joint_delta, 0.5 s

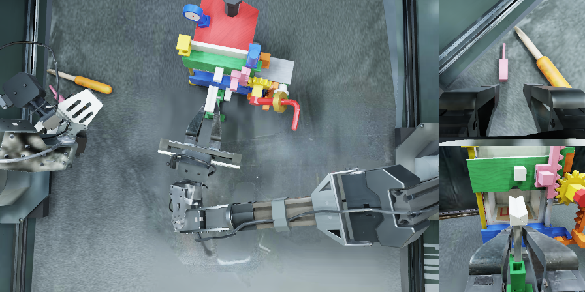R joints 10 56 -25 -78 108 122, 124 19 127, 98 -21 0, -21 -98 1, 9. L joints 8 -2 56 39 63 -148, 140 328 47, 50 38 -78, 63 -78 3, 26. Camera 2 -2 719, 8 1 -100, -1 -100 -1

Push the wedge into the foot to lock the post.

R501509498504500510491 L498505508488506506501
